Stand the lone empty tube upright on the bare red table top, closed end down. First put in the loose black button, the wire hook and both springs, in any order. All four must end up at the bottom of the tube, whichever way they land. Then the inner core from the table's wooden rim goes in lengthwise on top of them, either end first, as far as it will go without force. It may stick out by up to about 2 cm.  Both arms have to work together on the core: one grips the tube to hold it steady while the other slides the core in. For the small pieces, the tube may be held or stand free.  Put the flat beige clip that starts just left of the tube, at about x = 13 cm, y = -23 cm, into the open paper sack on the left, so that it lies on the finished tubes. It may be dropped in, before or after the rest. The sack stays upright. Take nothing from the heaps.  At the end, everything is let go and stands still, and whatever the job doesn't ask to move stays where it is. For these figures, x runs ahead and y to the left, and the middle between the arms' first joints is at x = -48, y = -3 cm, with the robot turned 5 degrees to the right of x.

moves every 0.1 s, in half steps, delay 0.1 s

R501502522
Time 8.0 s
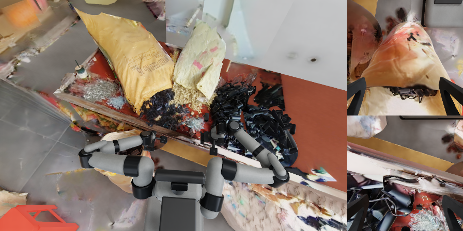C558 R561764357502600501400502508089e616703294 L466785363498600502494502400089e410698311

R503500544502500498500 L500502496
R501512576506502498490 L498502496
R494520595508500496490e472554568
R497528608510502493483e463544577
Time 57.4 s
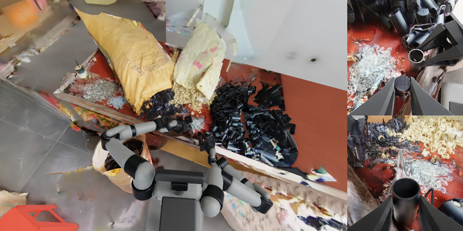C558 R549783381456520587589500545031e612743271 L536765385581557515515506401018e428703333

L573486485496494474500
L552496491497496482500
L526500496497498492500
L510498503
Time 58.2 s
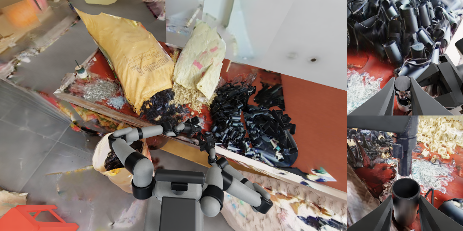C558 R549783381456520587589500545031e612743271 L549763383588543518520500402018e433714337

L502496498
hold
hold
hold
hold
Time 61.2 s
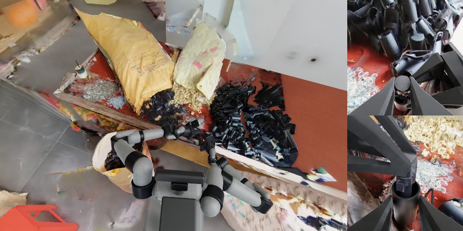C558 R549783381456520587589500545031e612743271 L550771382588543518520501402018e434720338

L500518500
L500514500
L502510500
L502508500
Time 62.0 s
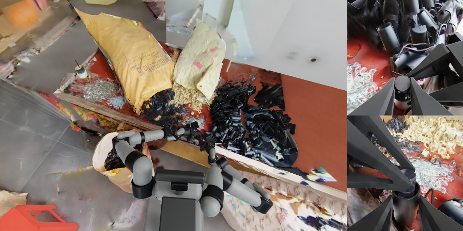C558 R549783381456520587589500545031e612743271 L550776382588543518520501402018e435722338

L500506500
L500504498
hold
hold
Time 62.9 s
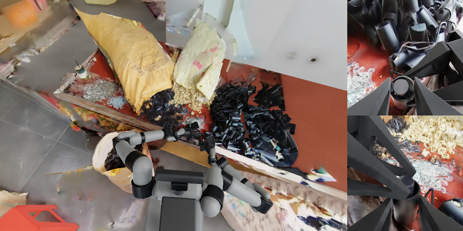C558 R549783381456520587589500545031e612743271 L550777382589543518520501402027e435723338

hold
hold
hold
R500500500500500500514 L494494498
R500500500500498500509 L486490499
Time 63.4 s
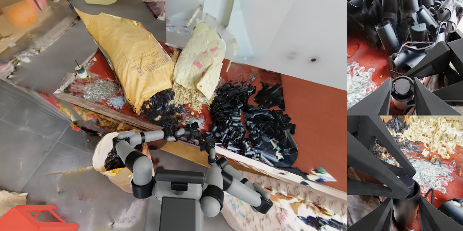C558 R549783381456520587589500545034e612743271 L550777382589543518520501402026e434722337

R500500500500498500506 L476482496
R498496502 L468476496
R504490494 L466472494
R507484486 L464472494
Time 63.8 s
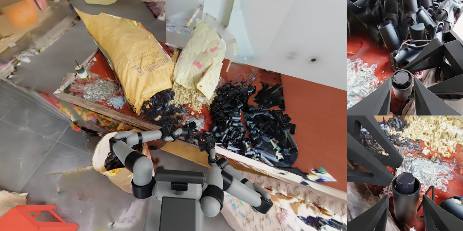C558 R549784380455521587589500546041e613740273 L545773381588543519520501402026e431719335

R512478473e532426526 L470478494
R514480465e536364588 L478482497
R504496462 L488490497
R510492473496498494500 L496496496
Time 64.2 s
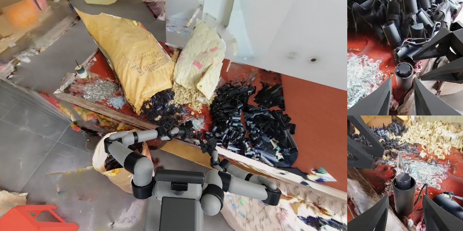C558 R552784373456524586589504545041e617726280 L540770380588543519520501402026e427715333

R506464504510498497500 L500498498
R503474510508500499500
R501482512506500500500
R500490504
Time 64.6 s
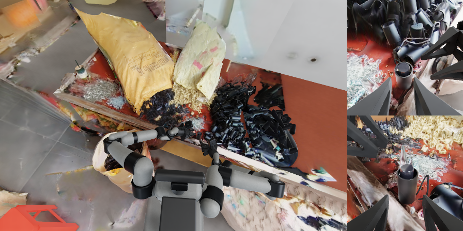C558 R553780372455522586589501546041e618718284 L540770380588543519520501402026e427715333

R500492504
R500492504
R498496502
hold
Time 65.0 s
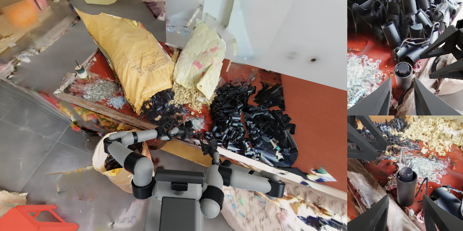C558 R553780373455522587589501546041e618718284 L540770380588543518520501402026e427715333

hold
hold
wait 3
R500490502 L476496498
R500480502496502498500 L450492497498500502500
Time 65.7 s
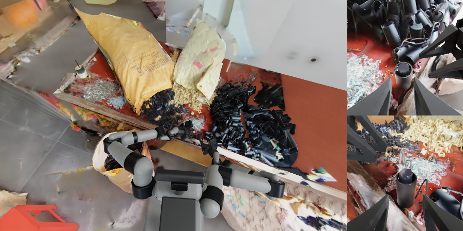C558 R553779373455521587589501546041e618716285 L539770380589543518519500402026e425713331

R501458520490504495500 L406492502499496508500
R503432544488504493500 L380488506499496512500
R503430578477506491500 L364486505497496514500
R502454594465508488500 L360486505497494516500
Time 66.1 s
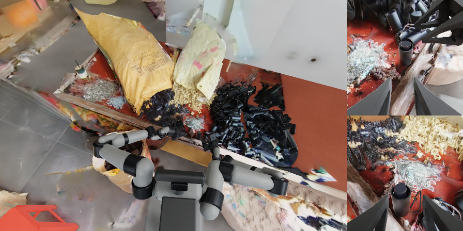C558 R554773378459532586591502542041e617710286 L522768379586548517520500402026e418705323

R496464594471508490500 L362486501497494518500
R495486576474506494500 L362486501497494518500
R494504565474508496500e478522562 L362484503497494518500
R494502563476508496500e465454580 L362486503497494518500
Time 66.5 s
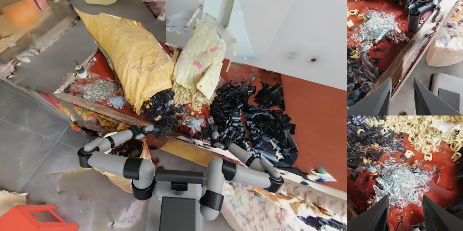C558 R554769394467553578593503537041e616715293 L496765378580557517522499403026e411692308

R498496588467508486500 L360488501495494520500
R500488624461512480500e409408646 L354490503495492522500
R493500637454512477500e388444661 L356486503496492524500
R481510635453510479500e368480663 L358486503496492524500
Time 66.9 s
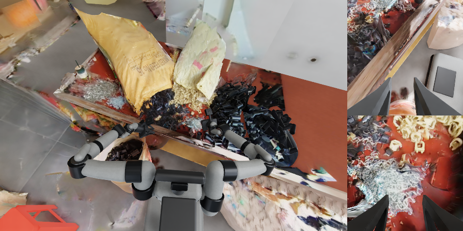C558 R558777411481577561596503527041e602707314 L466762377570569516525497403026e410683295

R472516620459508487500e362508637 L358488501496494524500
R464534592464504494500 L356484503495494522500
R470550562472502496500 L358486501495494522500
R473550548478502497500 L360484503497494522500
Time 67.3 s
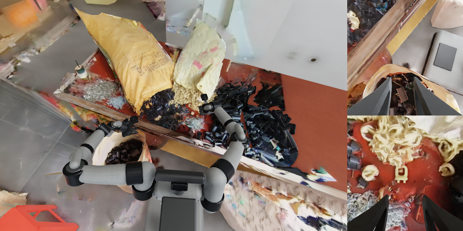C558 R558782432493591542598499520041e577707337 L439760376559580515529497404026e410679288

R476538528486500499500 L362484501497494522500
R473530512490498501500 L362484499495494520500
R478512505 L362486499495494518500
R488508495 L364490497493494518500
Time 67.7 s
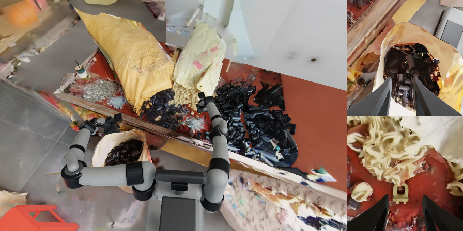C558 R556787436494593536598498520041e560708344 L415756377548586515532499405026e410678287

R494506494 L366492496493496518500
R498502496 L370490498495498516500
L374492498497498512500
R504502498 L373496496495496510500
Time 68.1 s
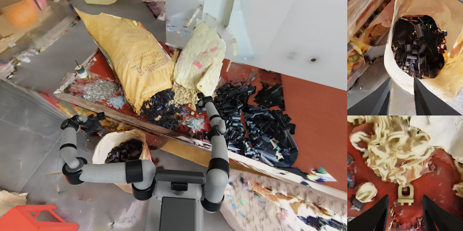C558 R554787436493593535598499520041e559708345 L385752376536592514535501406026e409681293

L402502498495496508500
L430506498496498506500
L470510502
L490510503
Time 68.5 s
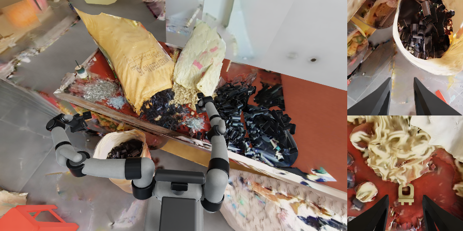C558 R554788436494593535598499520041e559708345 L369751375532594513537501407026e408685299

L500506500
L500504500
hold
L500504500
L500506500
hold
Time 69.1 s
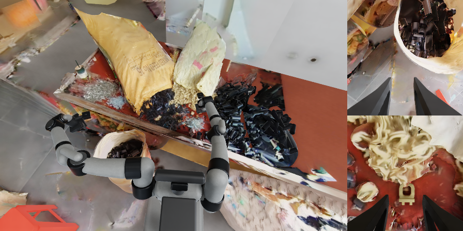C558 R554787436493593535598500520041e559708345 L369751375532594513537501407026e408685300

hold
hold
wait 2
R500506500
R502514500500498500500
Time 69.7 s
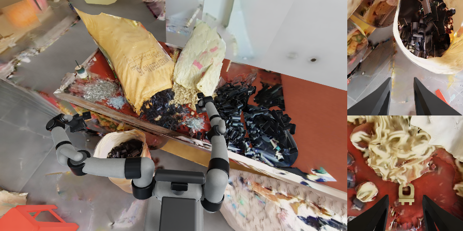C558 R554787436493593535598500520041e559708345 L369752375532594513536500407026e408686300

R502522502502494500500
R500532502500494500500
R500528504
R494522500
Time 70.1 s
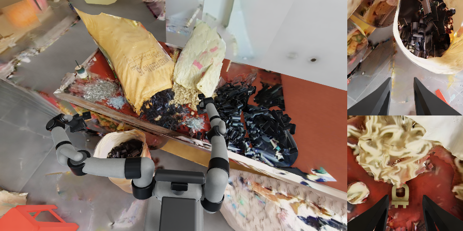C558 R557791436493593535598500521041e559709345 L369752375532594513536500407026e408686300

R480516501
R484516501
R484516499
R486518497
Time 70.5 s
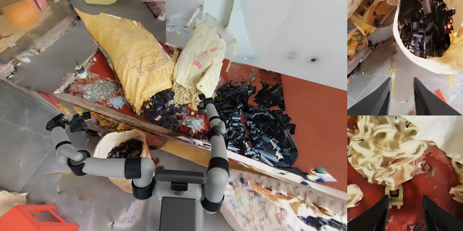C558 R558792437493593536598499521041e558710345 L369752375532594513536500407026e408686300

R484516497500496502495
R484516495500496502495
R488514495500496502492
R492514495498498500492
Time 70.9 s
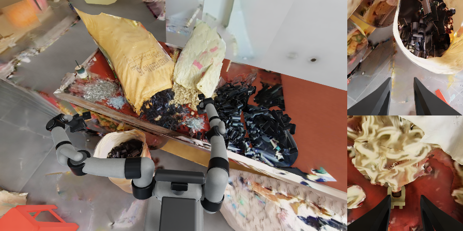C558 R557792437492593536597499523034e558710345 L369752375532594513536500407026e408686300

R492514497498498500492
R494516496498500500492
R496516494498500498492
R497516492498498498492
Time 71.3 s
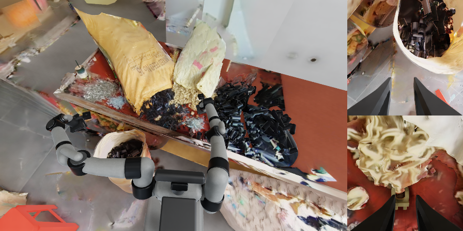C558 R556792437491593536597501522021e558710346 L369752375532594513536500407026e408686300

R498514494498498498492
R500514494498500498492
R502514494498500498493
R499514492498500498494
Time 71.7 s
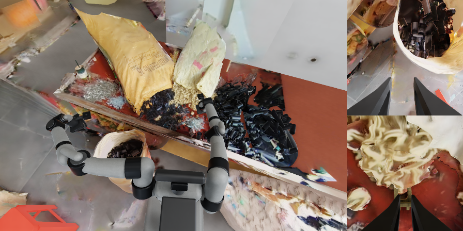C558 R555792438491593536597501523012e558710346 L369752375532594513536500407026e408686300

R499514492498500498495
R502514494498500500495
R502514494498500500495
R500514494
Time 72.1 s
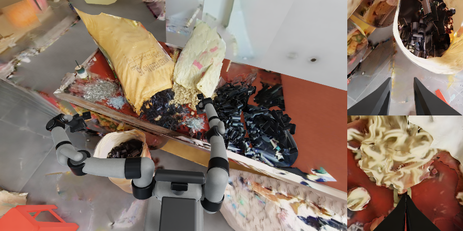C558 R555792438492593536597499523000e557710346 L369752375532594513536500407026e408686300

R497514492
R499514492
R499514492498500502506
R500512494
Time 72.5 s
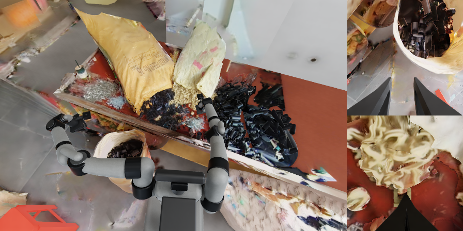C558 R555792438492593537597498524000e557710346 L369752375532594513536500407026e408686300

R500514494
R497514492
R497514492
R500512494
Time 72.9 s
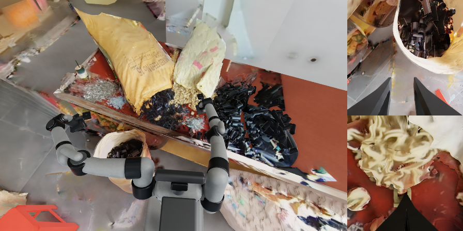C558 R555792438492593537597499524000e558710345 L369752375532594513536500407026e408686300

R500514494
R497514492
R497514492
R500512494
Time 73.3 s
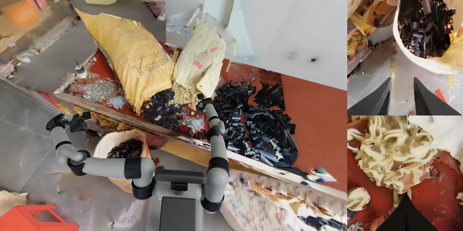C558 R555792438492593537597499524000e558710345 L369752375532594513536500407026e408686300

R500514494
R497514492
R499514492
R499514492
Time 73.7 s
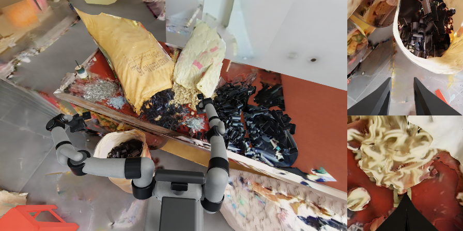C558 R555792438492593537597499524000e558710345 L369752375532594513536500407026e408686300

R500514494
R500512494
R497514492
R499514492
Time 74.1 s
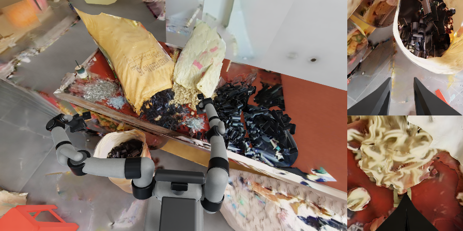C558 R555792438491593537597500524000e558710345 L369752375532594513536500407026e408686300

R500512494
R499512492
R497514492
R500506494
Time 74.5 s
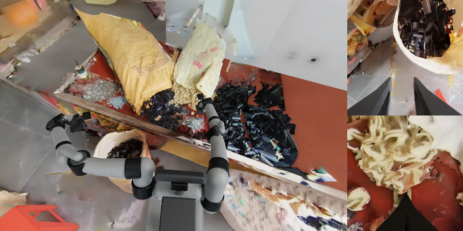C558 R555792438492593537597499524000e558710345 L369752375532594513536500407026e408686300

R500500494
R498488496496502502514
R498478496496502500509
R496478500500500500521
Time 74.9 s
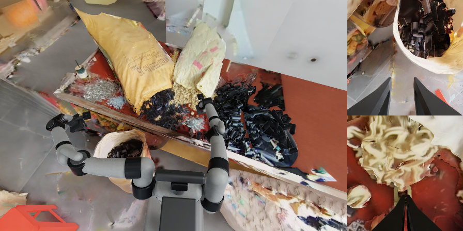C558 R556792436492594534597500523009e557710345 L369752375532594513536500407026e408686300

R494478506502498500515
R497478510504500500519
R499480510504500500511
R496486506502500500506
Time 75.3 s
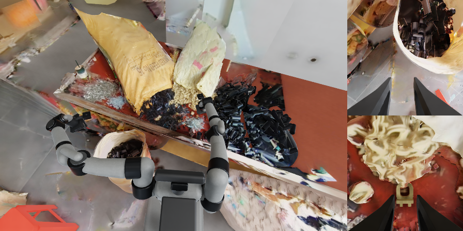C558 R555791436492594534597500524029e557709345 L369752375532594513536500407026e408686300

R499486508
R497486508
R498488506
R498490504
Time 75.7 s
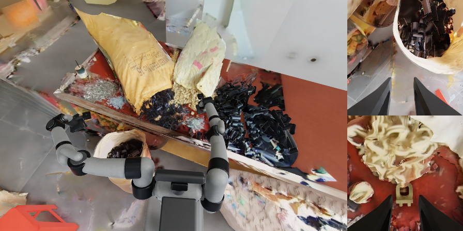C558 R555790436492594534597500523032e557708345 L369752375532594513536500407026e408686300

R498492504
R498496502
hold
hold
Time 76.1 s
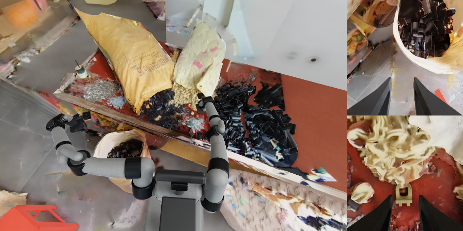C558 R555789436492593535597500523032e557708345 L369752375532594513536500407026e408686300

R498502500500498500500
R498506500500496500500
R496508500
R498510502500496502500
R496514500
R496516498500496502500
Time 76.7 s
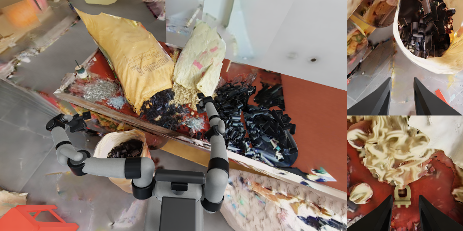C558 R556790437491593535597500525032e557709345 L369752375532594513536500407026e408686300

R494514500
R494512502
R498512502
R494512502
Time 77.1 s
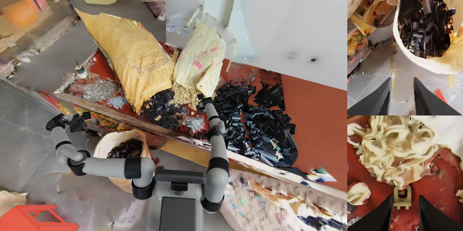C558 R556792436491593534597500526032e558710345 L369752375532594513536500407026e408686300

R492510503
R490510501
R492508503
R494504502
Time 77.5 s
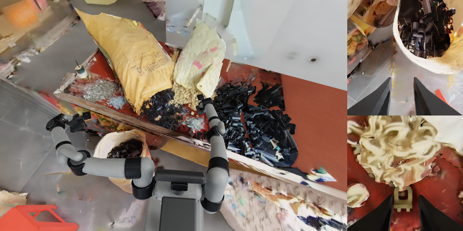C558 R556793437491593534597500526032e558711346 L369752375532594513536500407026e408686300

R494504500
R492502501
R494502502
hold
